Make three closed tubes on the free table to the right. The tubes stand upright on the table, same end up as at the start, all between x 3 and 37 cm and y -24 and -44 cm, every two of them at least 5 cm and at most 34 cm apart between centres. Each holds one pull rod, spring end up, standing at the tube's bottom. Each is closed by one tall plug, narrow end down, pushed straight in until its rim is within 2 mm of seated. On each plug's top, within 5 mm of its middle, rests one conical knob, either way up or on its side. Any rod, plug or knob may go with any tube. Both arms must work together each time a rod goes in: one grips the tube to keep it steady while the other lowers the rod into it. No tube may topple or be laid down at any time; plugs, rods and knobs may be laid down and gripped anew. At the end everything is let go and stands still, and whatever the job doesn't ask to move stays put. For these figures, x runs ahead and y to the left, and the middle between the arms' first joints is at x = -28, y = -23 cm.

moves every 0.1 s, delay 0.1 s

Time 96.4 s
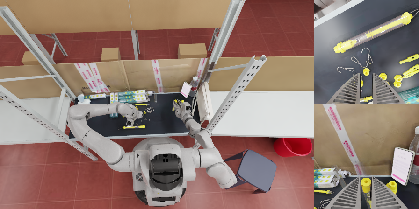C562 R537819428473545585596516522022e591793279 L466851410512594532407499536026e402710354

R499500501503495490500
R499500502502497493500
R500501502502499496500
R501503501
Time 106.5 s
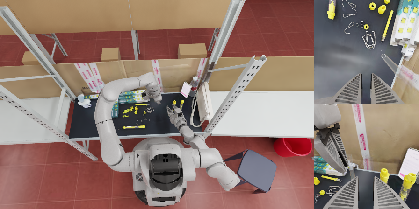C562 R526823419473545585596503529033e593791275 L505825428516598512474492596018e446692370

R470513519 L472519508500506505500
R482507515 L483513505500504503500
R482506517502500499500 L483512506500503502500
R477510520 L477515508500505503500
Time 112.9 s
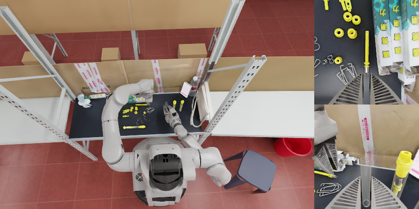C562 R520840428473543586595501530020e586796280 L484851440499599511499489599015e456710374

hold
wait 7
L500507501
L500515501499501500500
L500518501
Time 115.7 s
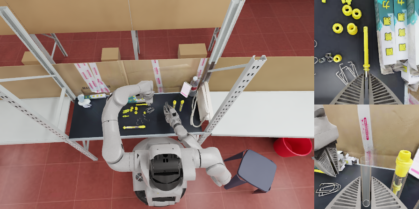C562 R520840428473543586596501530020e586796280 L487853439504599512498488599008e452711374

L514462495503496481500
L515462495503496480500
L515463494503496479500
L515464495503495479500
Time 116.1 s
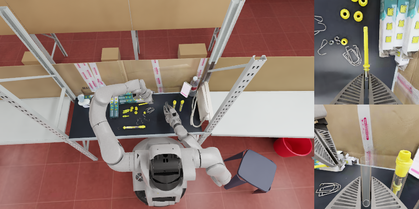C562 R520840428473543586596501530020e586796280 L493839437528594517490485598008e432702369

L515464495503495479500
L515464495503495479500
L514465495503495479500
L514466495503495480500
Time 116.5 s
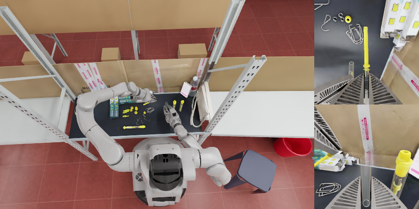C562 R520840428473543586596501530020e586796280 L500825435552582524480484597008e414702361

L514467494502496480500
L514468494502496479500
L514469494502495479500e472522479
L514471493502495479500
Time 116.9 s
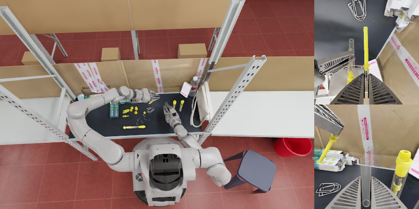C562 R520840428473543586596501530020e586796280 L506811433571563531471486595008e402706353

L513476492502496479500
L514478492502496480500
L516478492502495480500
L517481491502495479500
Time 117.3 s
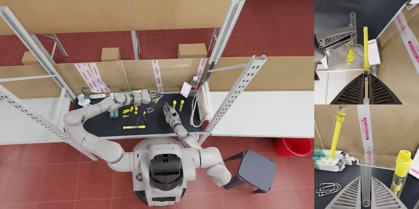C562 R520840428473543586596501530020e586796280 L512801431583539538462491592008e396716347

L518484491502496479500
L516488491502496481500
L516489491501497482500
L512494492501498487500
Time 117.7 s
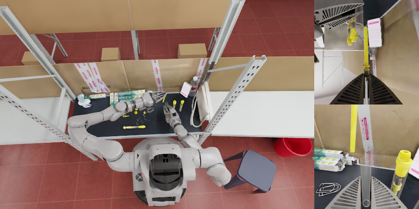C562 R520840428473543586596501530020e586796280 L519793429588513545455498589008e397727348

L508498495500499492500
L504499497500499496500
L502499499e499506497
hold
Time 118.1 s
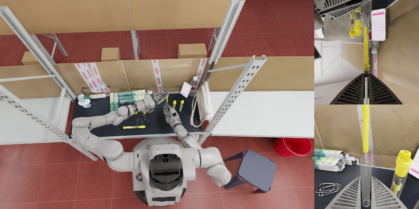C562 R520840428473543586596501530020e586796280 L522791428588504547453501588008e399733349

L500504498
L500503497
L500501498
hold
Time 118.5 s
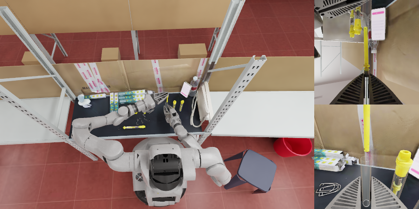C562 R520840428473543586596501530020e586796280 L522791428588504547453502588008e399734349

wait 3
L500503499502501501500
L499507498504501501500
L499509499504500500500
L499510500
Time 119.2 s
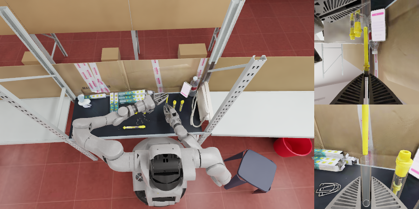C562 R520840428473543586596501530020e586796280 L522793427589504546454498589008e399736349

L500512500
L500514501
L500522501
L500526501
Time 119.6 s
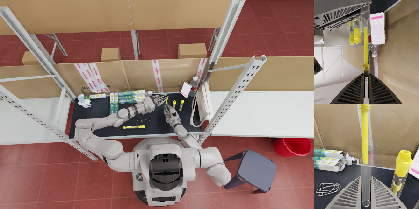C562 R520840428473543586596501530020e586796280 L521799427588503546454497589008e402740350

L501522498
L502517498
L501515499
L501514500
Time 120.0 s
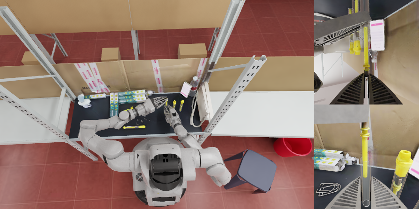C562 R520840428473543586596501530020e586796280 L521807427588503546454497589008e405746351

L501511500
L501508501
L500505501
L500504501e501507497
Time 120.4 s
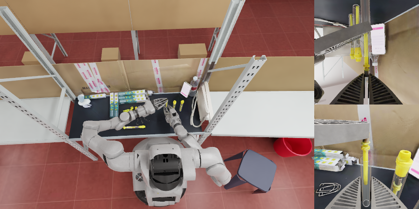C562 R520840428473543586596501530020e586796280 L522812427589503546454497589008e408749352

L500504501e501508497
L499510498
L500509498
L501505500
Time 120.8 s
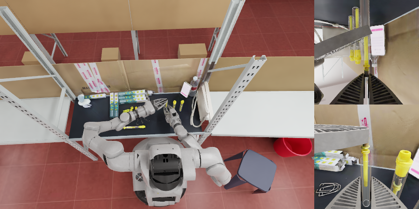C562 R520840428473543586596501530020e586796280 L521814427588503547454497589008e408751351

hold
hold
L500498500
L499498501
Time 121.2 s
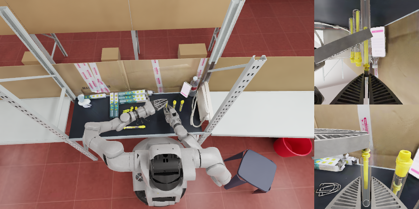C562 R520840428473543586596501530020e586796280 L522815427589503546454497589008e409752351

hold
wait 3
L500501500
L501502499
L501503499
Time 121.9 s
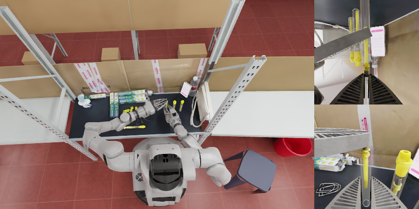C562 R520840428473543586596501530020e586796280 L522815427589503546454497589008e409753351

L500504500
L500505501
L500505500
L500506499
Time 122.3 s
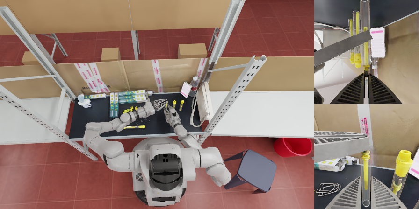C562 R520840428473543586596501530020e586796280 L522816427589503546454497589008e410754351

L500506500
L501506500
L501506500
L500507499
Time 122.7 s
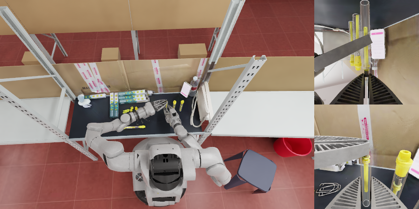C562 R520840428473543586596501530020e586796280 L522819427588503546454497589008e412755351

L500507499
L500504499
L500502500
L500502500
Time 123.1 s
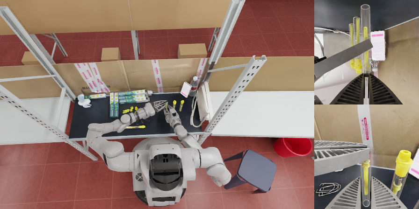C562 R520840428473543586596501530020e586796280 L522821427589503546454497589008e413757351

hold
hold
hold
hold
L500500500500500500513
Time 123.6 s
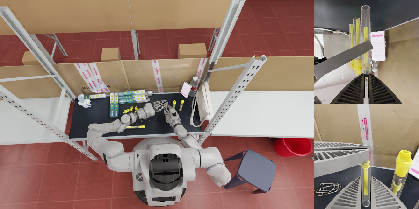C562 R520840428473543586596501530020e586796280 L522821427589503546454497589008e413757351

L500500500500500500513
L500500500500500500510
hold
hold
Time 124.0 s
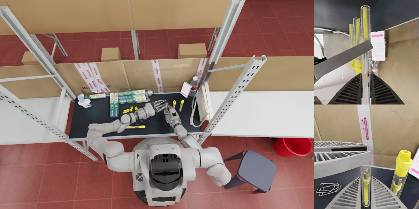C562 R520840428473543586596501530020e586796280 L522821427589503546454497589019e413757351

hold
hold
L493494498
L487488495499499501500
R500500500500500500515 L481497496495498508500
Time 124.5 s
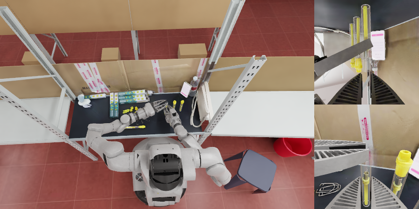C562 R520840428473543586596501530020e586796280 L520819426589502546454498589019e411755351

R501500500500500500515 L478509500491496515500
R500500500500500500511 L474513504490495517500
L472513506490495517500
R502498496 L467512507490495517500
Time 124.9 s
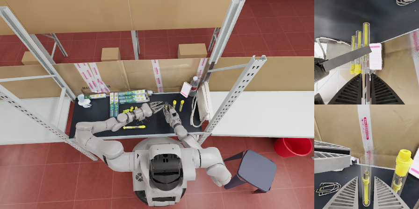C562 R520841428473543586596501530033e586796280 L513824424584524548450501587019e400741347

R503495491 L463510508491495516500
R503495493 L472505507494496511500
R505495491 L471505507494496510507
R506494488 L466508506493496512507
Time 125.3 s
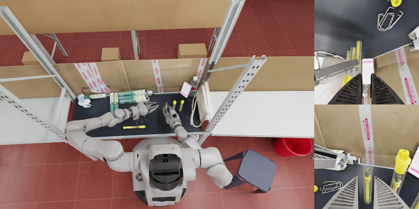C562 R520839425472543586595501530033e587795277 L501828425575545548445503583021e393729343

R506493487 L465507505493497512500
R505495490 L465505505493497511500e491484488
R504497493 L463507505493497512500e493485490
R504497495 L462510503492497512500
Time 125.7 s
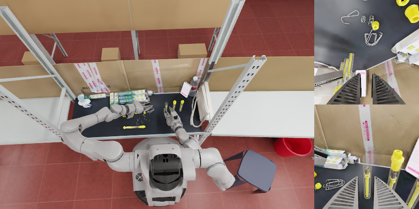C562 R522837421473543586595501530033e589793274 L488832426565561546441503581025e390721339

R504497498 L463509503492497512500
R503499500 L462508505493496512500
R502499501 L464507505493497512500
R502499501 L465508505493497512500
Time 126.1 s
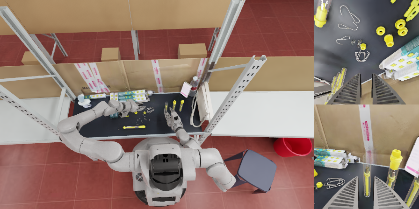C562 R522837419473543586595501530033e590792273 L473836426552575540437503577025e390716339

R502499501 L465508505493497512500
R502499501 L467508504493497511500
R502499501 L474510504494498509500
L481512504495498508500
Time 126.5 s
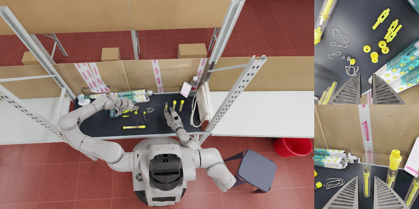C562 R522837420473543586595501530033e590792273 L461840427539586533433502574025e392712342

L486512503496498506500
L488509504498499505500
L490508503498499505500
L493506501498499503500
